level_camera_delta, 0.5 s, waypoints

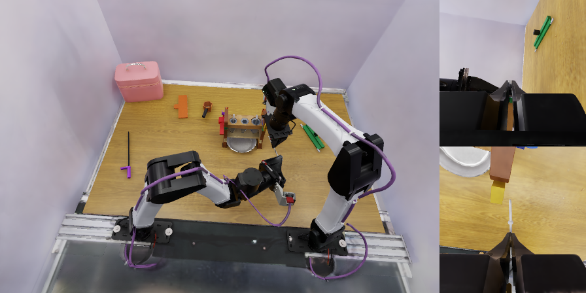R 211 699 468, -3 98 19, 98 -1 19, 2. L 227 702 399, 86 3 51, 5 99 -15, 4. Camera 843, 1 84 54, 100 -2 0

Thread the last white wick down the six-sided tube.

R500500500500500500515 L500500500500500500496
